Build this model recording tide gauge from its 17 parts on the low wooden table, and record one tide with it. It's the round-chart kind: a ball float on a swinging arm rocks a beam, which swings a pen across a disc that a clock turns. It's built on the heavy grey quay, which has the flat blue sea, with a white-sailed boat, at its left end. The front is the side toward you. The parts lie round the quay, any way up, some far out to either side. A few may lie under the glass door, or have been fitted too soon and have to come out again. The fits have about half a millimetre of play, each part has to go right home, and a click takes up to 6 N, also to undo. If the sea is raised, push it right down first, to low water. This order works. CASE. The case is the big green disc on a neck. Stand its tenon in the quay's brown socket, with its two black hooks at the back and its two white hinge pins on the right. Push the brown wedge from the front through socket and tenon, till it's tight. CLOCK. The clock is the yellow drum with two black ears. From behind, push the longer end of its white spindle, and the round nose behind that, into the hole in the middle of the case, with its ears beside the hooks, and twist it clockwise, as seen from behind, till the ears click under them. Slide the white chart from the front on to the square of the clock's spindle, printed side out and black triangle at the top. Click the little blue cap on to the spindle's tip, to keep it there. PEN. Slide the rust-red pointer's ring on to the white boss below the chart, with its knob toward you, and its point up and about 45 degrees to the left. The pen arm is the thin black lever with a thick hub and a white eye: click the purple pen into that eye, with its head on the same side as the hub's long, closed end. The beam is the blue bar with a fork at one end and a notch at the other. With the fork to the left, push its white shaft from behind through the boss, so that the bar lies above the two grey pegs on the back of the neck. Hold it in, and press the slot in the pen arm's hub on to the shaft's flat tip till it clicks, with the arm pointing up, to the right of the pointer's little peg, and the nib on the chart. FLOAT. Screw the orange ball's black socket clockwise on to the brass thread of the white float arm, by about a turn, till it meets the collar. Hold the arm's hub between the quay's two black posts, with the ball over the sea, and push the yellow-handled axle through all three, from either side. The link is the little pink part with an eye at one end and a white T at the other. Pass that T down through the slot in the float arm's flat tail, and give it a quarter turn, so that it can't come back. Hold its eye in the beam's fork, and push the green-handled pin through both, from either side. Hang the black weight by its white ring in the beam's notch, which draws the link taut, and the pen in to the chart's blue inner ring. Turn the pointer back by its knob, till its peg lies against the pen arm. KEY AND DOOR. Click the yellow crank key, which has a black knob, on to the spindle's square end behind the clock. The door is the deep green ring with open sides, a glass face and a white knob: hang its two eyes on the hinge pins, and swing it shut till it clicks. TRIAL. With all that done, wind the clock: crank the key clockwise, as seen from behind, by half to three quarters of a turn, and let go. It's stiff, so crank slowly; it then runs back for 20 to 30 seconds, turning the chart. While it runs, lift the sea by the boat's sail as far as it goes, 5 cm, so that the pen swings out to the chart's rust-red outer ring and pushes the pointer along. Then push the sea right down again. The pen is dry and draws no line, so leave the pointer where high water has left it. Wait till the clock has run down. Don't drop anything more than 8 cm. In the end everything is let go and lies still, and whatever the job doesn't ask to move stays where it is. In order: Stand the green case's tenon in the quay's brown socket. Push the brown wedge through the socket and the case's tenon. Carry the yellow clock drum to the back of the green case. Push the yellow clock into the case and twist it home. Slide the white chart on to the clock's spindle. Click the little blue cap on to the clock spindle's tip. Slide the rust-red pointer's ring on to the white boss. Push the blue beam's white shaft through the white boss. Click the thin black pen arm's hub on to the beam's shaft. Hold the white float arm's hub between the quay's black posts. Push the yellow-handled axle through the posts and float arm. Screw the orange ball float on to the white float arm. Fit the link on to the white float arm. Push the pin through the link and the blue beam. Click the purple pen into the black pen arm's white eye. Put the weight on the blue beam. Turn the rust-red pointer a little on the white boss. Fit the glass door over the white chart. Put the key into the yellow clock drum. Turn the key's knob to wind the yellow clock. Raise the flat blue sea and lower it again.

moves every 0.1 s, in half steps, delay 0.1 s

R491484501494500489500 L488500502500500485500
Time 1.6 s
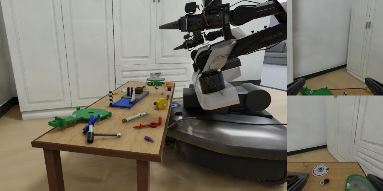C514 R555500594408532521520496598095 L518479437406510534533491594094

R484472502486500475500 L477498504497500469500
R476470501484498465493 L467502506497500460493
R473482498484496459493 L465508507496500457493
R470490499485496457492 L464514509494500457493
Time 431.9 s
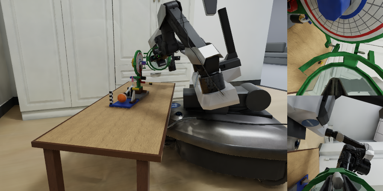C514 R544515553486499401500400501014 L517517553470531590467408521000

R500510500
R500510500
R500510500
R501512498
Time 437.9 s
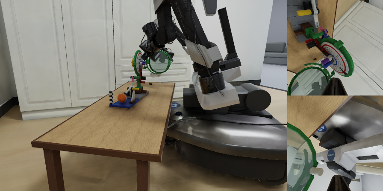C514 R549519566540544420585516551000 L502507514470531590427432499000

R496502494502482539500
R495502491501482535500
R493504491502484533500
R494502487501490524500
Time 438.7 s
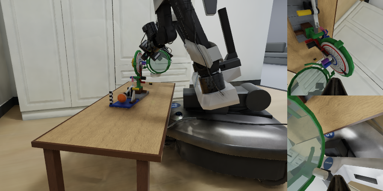C514 R547521563534559427566541563000 L502507514470531590427432499000

R500500496
hold
hold
R499500480502512501500
R498500462502524501500
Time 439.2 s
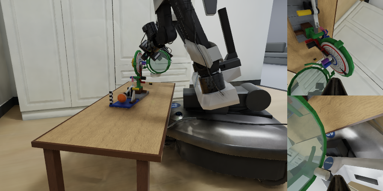C514 R546521562533559426567541562000 L502507514470531590427432499000

R503496454499524504500
R503494454500524506500
R501494453500524504500
R500492452500522506500
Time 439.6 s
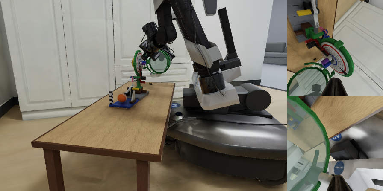C514 R545522554518560422579539548000 L502507514470531590427432499000

R498492452499520508500
R498492452499522508500
R495492453498522506500
R495492453498520506500
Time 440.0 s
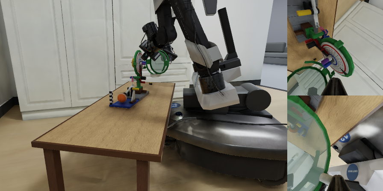C514 R543521545502560420587539531000 L502507514470531590427432499000

R493494454498520506500
R493494452498520506500
R493496454499520504500
R491498451499520502500
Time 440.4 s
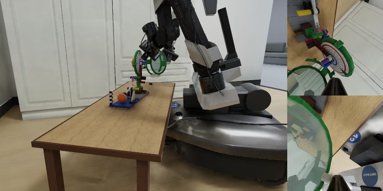C514 R539521538485560422590541514000 L502507514470531590427432499000

R489498452497520501500
R489500452497520501500
R487504456498520499500
R487504456498520499500
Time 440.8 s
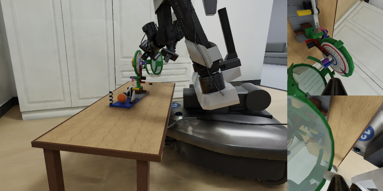C514 R533520531469559426591542495000 L502507514470531590427432499000

R484504459501520498500
R482504458501520498500
R475502460500522500500
R471500458497522501500
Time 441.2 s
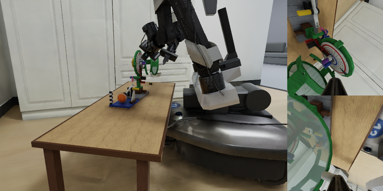C514 R528520526456560433588541479000 L502507514470531590427432499000

R472504463498522499500
R470506467500522500500
R470504468500524500500
R467504470500524500500
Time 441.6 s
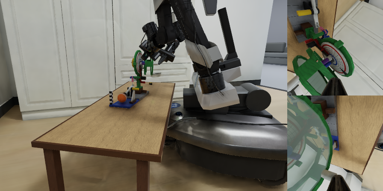C514 R521520521444559442583542462000 L502507514470531590427432499000

R466504471500524500500
R465506475501524498500
R467506480501522498500
R470506484501520498500
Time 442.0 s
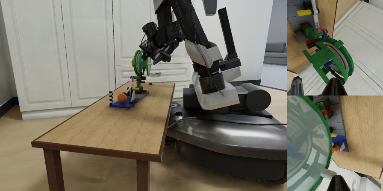C514 R514520517434559454574542447000 L502507514470531590427432499000

R479506487500512500500
R484506491500508500500
R484506496501510498500
R486502497500508500500
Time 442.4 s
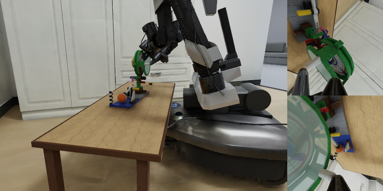C514 R510521515430559460569541441000 L502507514470531590427432499000

R486500499500506500500
R482502501500506500500
R481500503499506502500
R481500505499508502500
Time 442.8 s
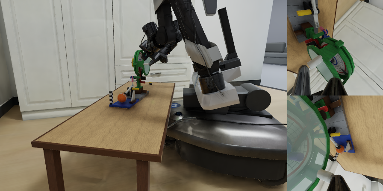C514 R508521515430560461568541439000 L502507514470531590427432499000

R483500506500508500500
R485500505500506500500
R487500506
R487498506499506502500
